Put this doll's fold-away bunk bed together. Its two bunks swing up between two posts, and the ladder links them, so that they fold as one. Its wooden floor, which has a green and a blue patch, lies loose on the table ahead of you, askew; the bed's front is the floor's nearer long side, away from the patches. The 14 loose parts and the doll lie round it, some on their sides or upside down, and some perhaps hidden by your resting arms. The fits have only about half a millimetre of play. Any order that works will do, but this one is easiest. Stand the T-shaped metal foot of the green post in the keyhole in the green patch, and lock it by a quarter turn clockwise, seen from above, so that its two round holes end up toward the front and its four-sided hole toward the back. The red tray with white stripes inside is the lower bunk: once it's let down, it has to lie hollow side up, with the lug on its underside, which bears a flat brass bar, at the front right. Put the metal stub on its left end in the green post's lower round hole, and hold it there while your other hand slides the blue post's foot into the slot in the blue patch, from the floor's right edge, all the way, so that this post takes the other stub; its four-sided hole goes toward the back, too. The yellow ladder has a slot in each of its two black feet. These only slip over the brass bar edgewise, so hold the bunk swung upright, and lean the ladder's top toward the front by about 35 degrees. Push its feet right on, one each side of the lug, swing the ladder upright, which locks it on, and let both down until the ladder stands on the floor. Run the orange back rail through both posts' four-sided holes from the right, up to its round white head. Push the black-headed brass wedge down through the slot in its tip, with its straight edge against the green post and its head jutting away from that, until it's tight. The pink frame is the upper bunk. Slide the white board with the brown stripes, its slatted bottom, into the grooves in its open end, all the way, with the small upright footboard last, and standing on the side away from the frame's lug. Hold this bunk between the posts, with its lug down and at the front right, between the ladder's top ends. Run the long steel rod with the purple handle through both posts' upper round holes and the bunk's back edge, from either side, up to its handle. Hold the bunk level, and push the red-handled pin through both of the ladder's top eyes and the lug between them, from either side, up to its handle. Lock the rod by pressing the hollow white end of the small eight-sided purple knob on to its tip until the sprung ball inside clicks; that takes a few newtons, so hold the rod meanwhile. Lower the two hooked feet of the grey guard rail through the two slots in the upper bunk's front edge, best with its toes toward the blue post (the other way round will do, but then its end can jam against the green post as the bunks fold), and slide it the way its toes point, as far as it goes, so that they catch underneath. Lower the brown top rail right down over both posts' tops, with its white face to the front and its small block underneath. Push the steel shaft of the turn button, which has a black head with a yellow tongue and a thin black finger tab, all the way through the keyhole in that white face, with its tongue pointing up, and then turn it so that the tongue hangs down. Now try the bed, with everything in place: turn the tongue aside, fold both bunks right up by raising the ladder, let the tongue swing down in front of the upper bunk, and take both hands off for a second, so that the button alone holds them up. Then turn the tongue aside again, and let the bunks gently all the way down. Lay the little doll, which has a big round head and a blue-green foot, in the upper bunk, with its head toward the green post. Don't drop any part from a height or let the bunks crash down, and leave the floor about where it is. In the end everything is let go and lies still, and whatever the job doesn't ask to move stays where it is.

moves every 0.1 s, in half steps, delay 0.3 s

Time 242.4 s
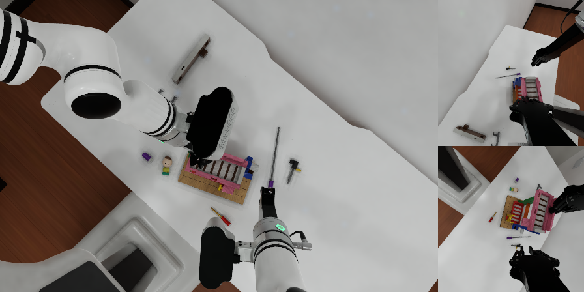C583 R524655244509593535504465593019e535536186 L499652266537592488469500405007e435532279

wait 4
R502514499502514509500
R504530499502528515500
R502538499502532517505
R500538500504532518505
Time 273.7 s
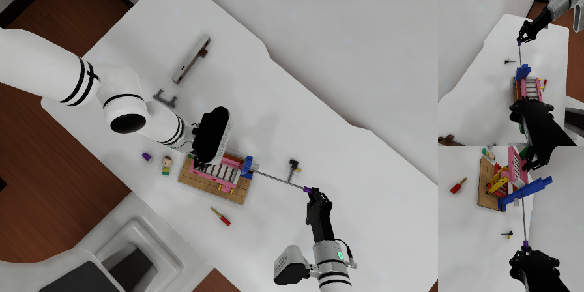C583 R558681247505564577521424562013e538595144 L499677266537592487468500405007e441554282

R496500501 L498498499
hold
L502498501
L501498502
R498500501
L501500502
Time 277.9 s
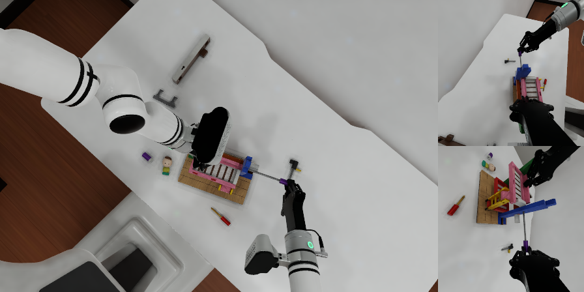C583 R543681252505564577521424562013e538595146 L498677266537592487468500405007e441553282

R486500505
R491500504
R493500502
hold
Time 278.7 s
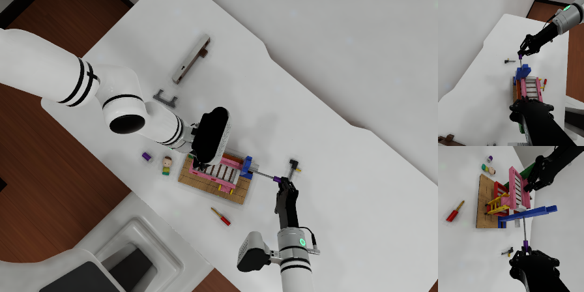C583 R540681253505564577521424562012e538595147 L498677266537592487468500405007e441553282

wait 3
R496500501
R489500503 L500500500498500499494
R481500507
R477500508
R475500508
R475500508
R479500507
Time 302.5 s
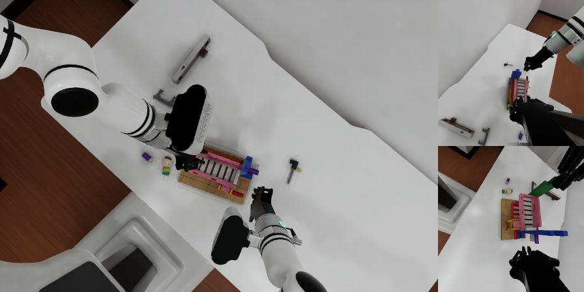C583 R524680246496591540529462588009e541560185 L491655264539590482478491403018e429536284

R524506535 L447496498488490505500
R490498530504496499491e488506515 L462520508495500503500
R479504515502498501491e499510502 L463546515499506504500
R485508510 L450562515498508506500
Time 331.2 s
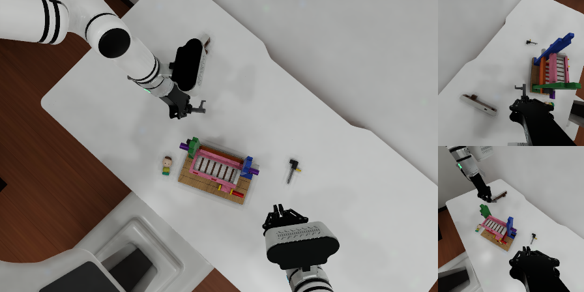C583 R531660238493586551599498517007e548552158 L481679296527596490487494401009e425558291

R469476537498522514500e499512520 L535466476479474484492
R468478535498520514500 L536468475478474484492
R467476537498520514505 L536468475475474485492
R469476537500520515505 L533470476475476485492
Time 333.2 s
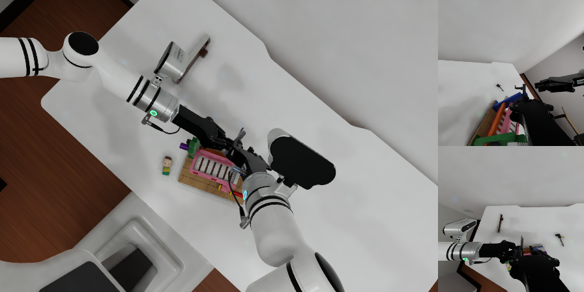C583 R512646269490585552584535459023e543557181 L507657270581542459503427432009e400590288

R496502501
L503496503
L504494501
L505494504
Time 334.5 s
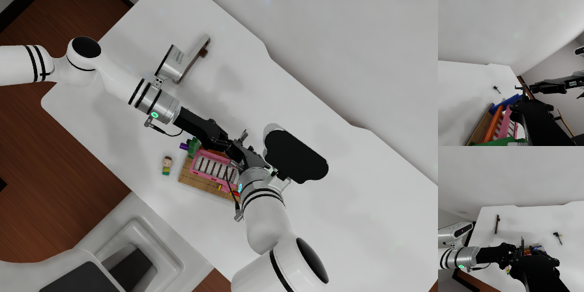C583 R512649270497587549583530452023e541558185 L509657269583536458499425434009e401593286

R502516507
R501514504
R501514504
R501510504
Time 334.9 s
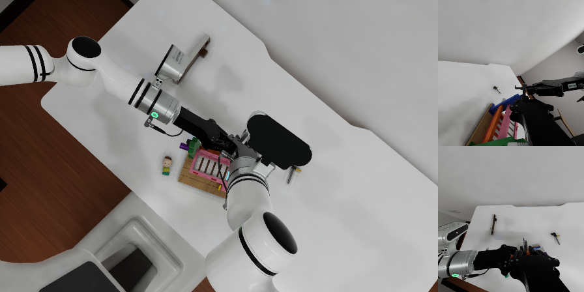C583 R511652272501589546583525450019e537559192 L509657269583536458499425434009e401593286

R501508502
R502506501
R502506501500500500492
R502504501500500500492
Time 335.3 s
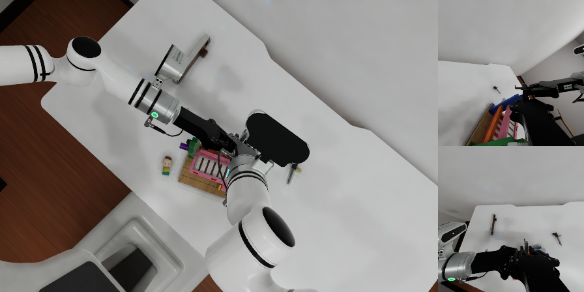C583 R510654273501589546583525450019e536560193 L509657269583536458499425434009e401593286

R502504501500502500484
R502504501500502500488
R500502500500500500494
R500502500500500500494
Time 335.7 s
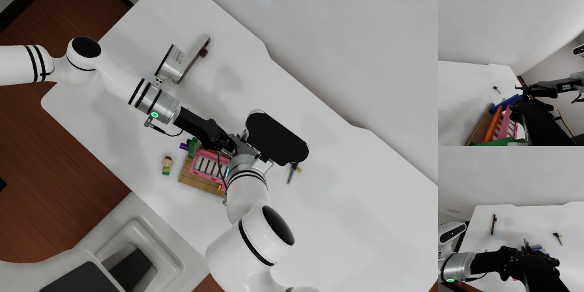C583 R511654273501589546583525450010e536561193 L509656269583536458499425434009e401593286

R500502500500500500494
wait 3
L501500498500500500514
L501500498500500500507
hold
L499502504
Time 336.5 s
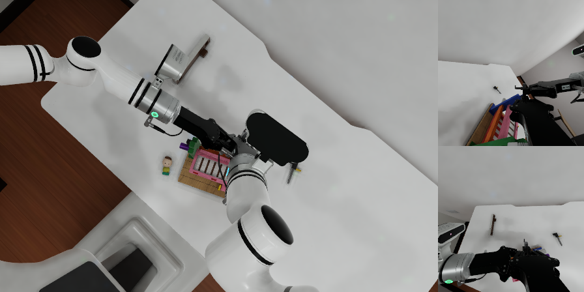C583 R511655273502589546583525450007e536561193 L509657270583536458499425434010e401593286

hold
hold
hold
R497502495496508505494 L480494511500500500505
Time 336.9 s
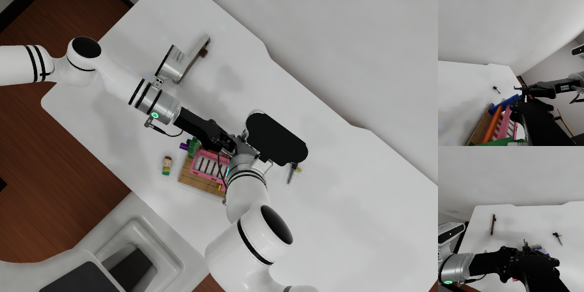C583 R511655273501589546583525450007e536561194 L509656269583536458499425434016e400593286

R492504490495516511494 L462486519500500500505
R487506488494520513494 L444488530503496505500
R485508488492520514494 L437490535504494509500
R488506491492516512494 L444496532503494511500
R489506489492520512494 L444514532505492518500
R485508486492524514494 L439528533507488527500
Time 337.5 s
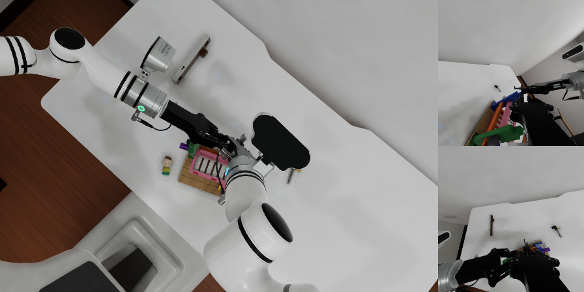C583 R509656271500591542574529439007e536562194 L501654273583538459501425434020e394589288

R488506491495516511494 L456522525507490519500
R488506491493518511494 L458520526509490519500
R485510486490526514494 L445532527511486528500
R481510485488526515494 L441532534514484531500
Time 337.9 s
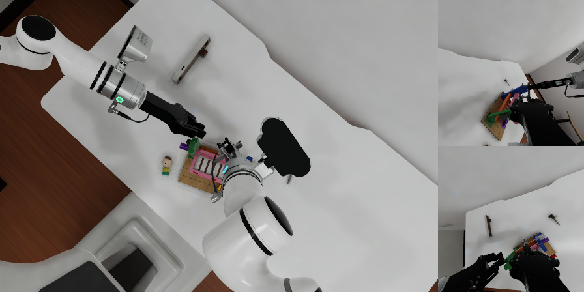C583 R507658268497593538561531427007e535563195 L490656279579550465515428432020e386580290

R482508483488528515494 L443528534515484529500
R481508485488530515494 L442528536515486529500
R481510485488528515494 L442528536515484529500
R481508485488528513494 L449524536515484527500
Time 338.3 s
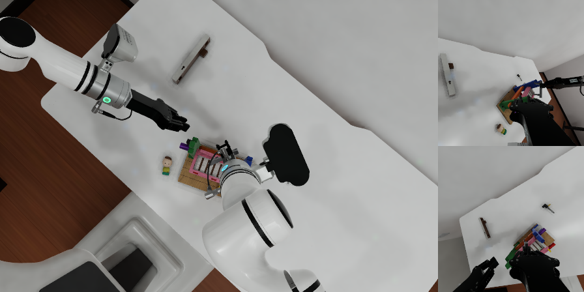C583 R504660265494595531543531415007e534564196 L479663284571567477536438430020e383569292

R482510483486528513494 L449522534516486525500
R481510485486528513494 L463516529514490518500
R481508485487530511494 L473512522508492515500
R479508484487528511494 L487506511504496507500
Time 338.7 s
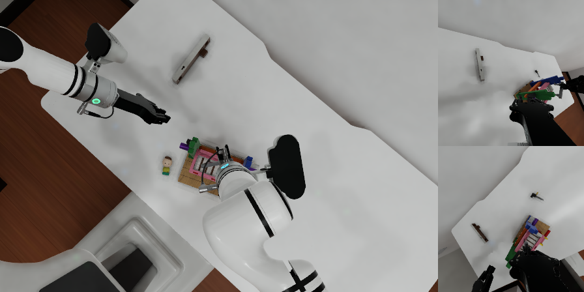C583 R501662261490597524519525405007e533566197 L466670290556582492556455431020e387558294

R479508484487528511494 L501498502
R482510483485530510494
R481510485485528508494
R483512487486526507494
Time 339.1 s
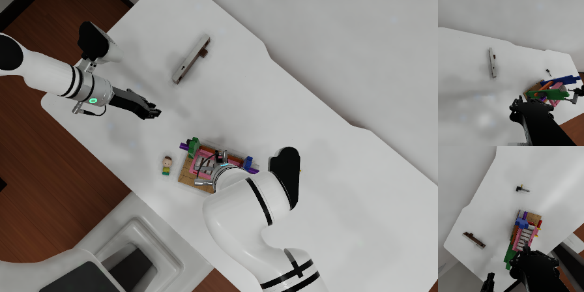C583 R498664258486598516495516401007e531568199 L461672294549587499563464432020e393553295

R485512488488522507494
R488510491493516504494
R493510496497508503494
R496514499
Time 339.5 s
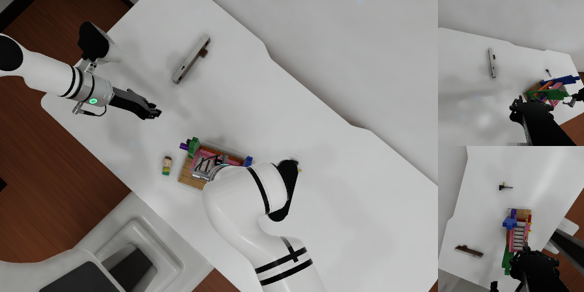C583 R495666254483598509474504404007e529569201 L461672294549587499563464431020e393553295

R499516498
R497516497498502499494
R499514498
R498508499
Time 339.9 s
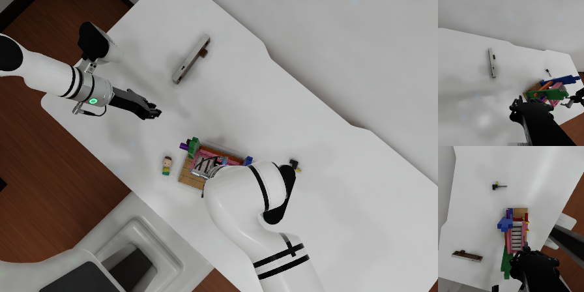C583 R494669254482598508468502405008e528571201 L461672294549587499563464431020e393553295

hold
hold
hold
R500504500
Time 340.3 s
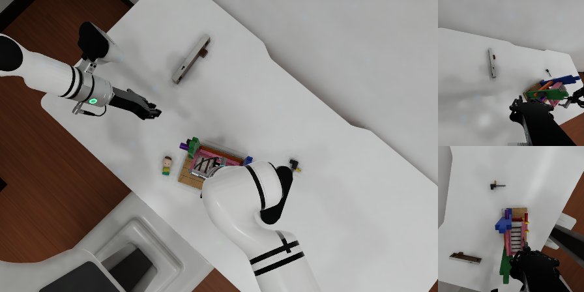C583 R493671253482598507467501405008e527572202 L461672294549587499563464431020e392553295

R502506501
R500506500
R500506500
R500506500
R502504501
R500502500
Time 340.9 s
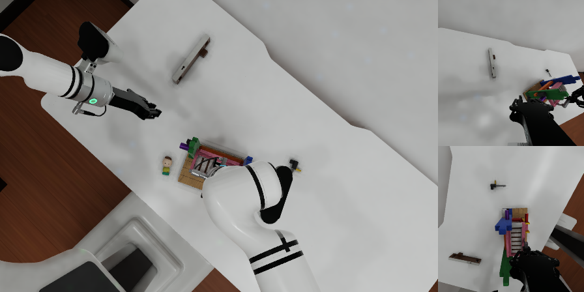C583 R493672253482598507468501405008e527573202 L461672294549587499563464431020e392553295

hold
hold
hold
hold
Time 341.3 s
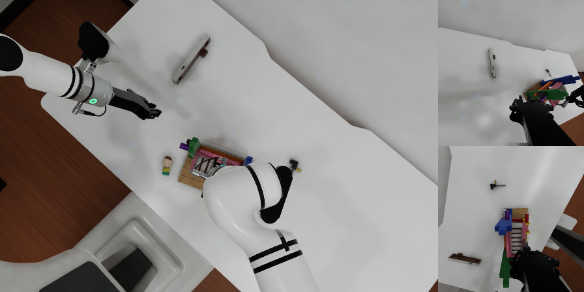C583 R493672253482598507468501405008e527573202 L461672294549587499563464431020e392553295

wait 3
R501502498499502502494
hold
R500502500
hold
R498504501
R500504500
R500504500
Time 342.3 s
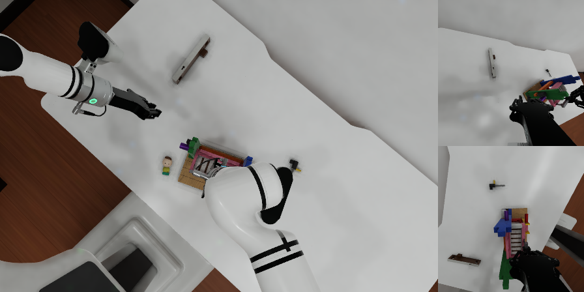C583 R494673253482598507467500406008e527574201 L461672294549587499563464431020e392553295

R502504499
R500506500
R500506500
R500506500
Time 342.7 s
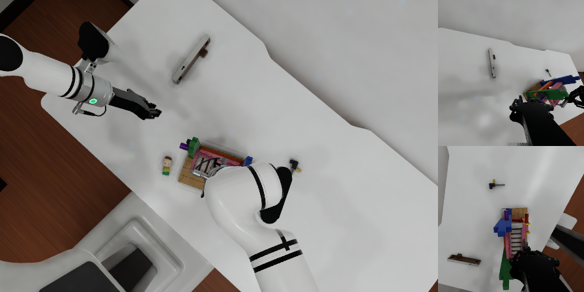C583 R493673253481598507467500406008e527574201 L461672294549587499563464431020e392553295

R502508499
R502506499
R501504498
hold
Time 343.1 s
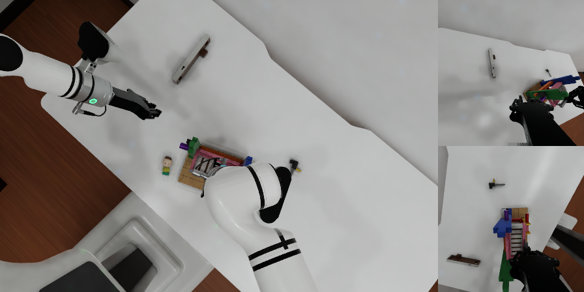C583 R493674253481598507467500406008e526575202 L461672294549587499563464431020e392553295

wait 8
R500504500
R500506500
R500510500
R501510502
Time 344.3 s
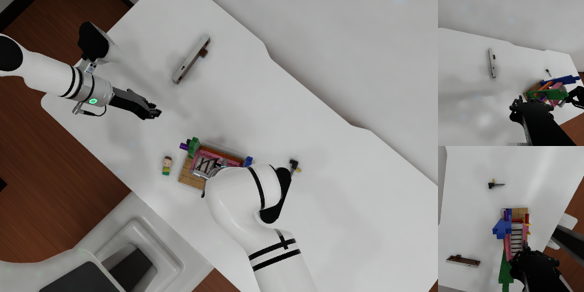C583 R493675253481598507467500406008e526575201 L461672294549587499563464431020e392553295

R500508500
R500506500
R499502502502500501514
R499500502502500501508
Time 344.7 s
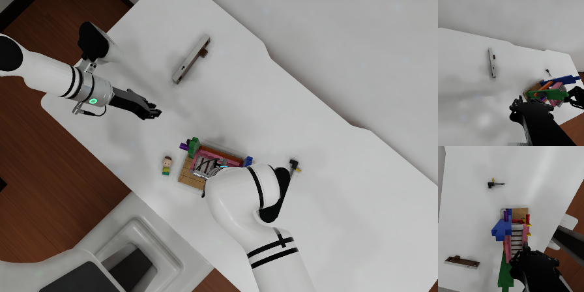C583 R493677253481598507467500406008e526576201 L461672294549587499563464431020e392553295

hold
hold
hold
hold
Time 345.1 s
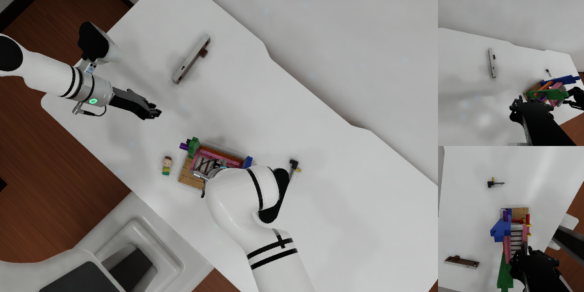C583 R493678253481598507467501406016e526577201 L461672294549587499563464431020e392553295

R495500503
R488500505502500499500
R477500508507500498500
R471500509507498498500
R464500511509496498500
R459500514509498496500
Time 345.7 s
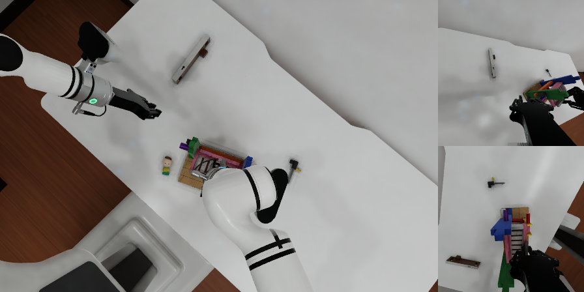C583 R492678254482598509466503406015e526577201 L461672294549587499563464431020e392553295

R457500513509498498500
R461498512509496498500
R478500506505496497500
R482500505504498499500
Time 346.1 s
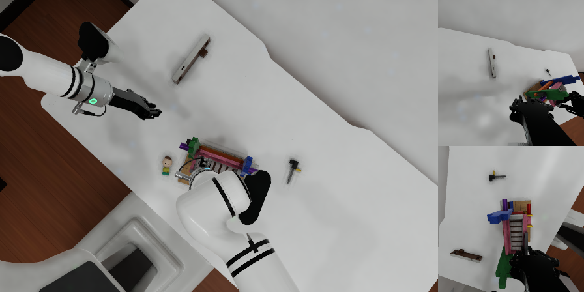C583 R485678256484598515466509407015e525576203 L461672294549587499563464431020e392553295

R482500505504500499500
R485500502
R489500503
R491500504502498499500
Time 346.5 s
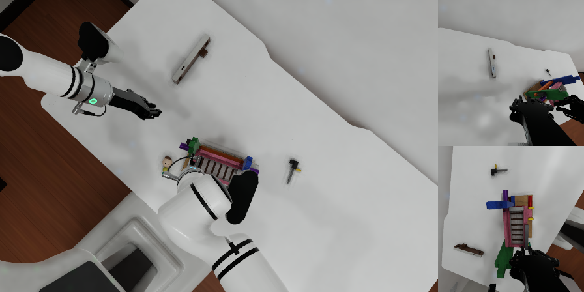C583 R481678258485597519466513407015e523576204 L461672294549587499563464431020e392553295

R493500502502500499485
R494500498500498500485
R498498499500498500495
hold
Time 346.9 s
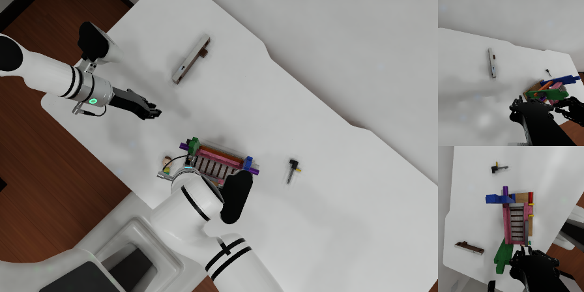C583 R479678259485597520467515407010e522576205 L461672294549587499563464431020e392553295

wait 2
R500500500
R502500499
R505500497
R509500498
R511500497
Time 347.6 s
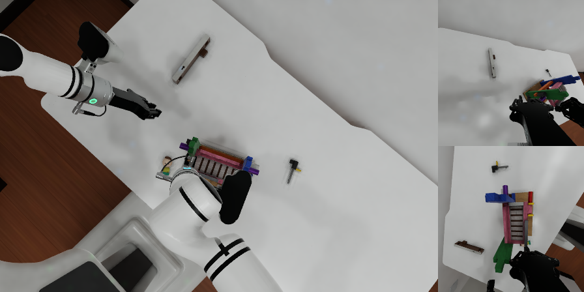C583 R478678258485597520467515407000e522576205 L461672294549587499563464431020e392553295

R511502497
R507502496
R507502496
R505502495
